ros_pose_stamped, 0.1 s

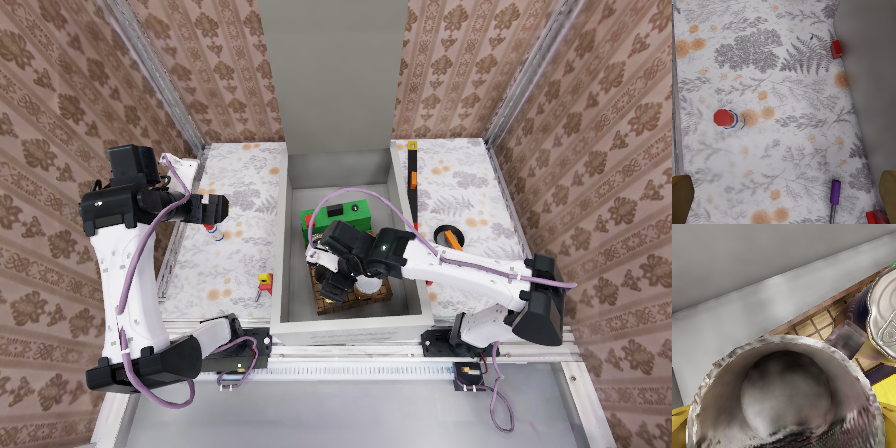R 139 37 163, 11 48 -87, 96 -27 -3, 76. L 258 330 304, 57 -7 -82, -13 -99 0, 92. Camera -108 3 845, 50 3 -87, 0 -100 -3
right_pose: {position: {x: 0.1389, y: 0.0367, z: 0.1635}, orientation: {x: -0.774, y: -0.580, z: -0.193, w: 0.163}}
right_gripper: {position: 0.0761}
left_pose: {position: {x: 0.2580, y: 0.3302, z: 0.3038}, orientation: {x: 0.952, y: -0.061, z: 0.298, w: 0.018}}
left_gripper: {position: 0.0916}

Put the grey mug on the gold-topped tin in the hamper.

right_pose: {position: {x: 0.1424, y: 0.0379, z: 0.1692}, orientation: {x: -0.775, y: -0.574, z: -0.209, w: 0.160}}
right_gripper: {position: 0.0353}
left_pose: {position: {x: 0.2581, y: 0.3301, z: 0.3036}, orientation: {x: 0.953, y: -0.061, z: 0.298, w: 0.018}}
left_gripper: {position: 0.0926}
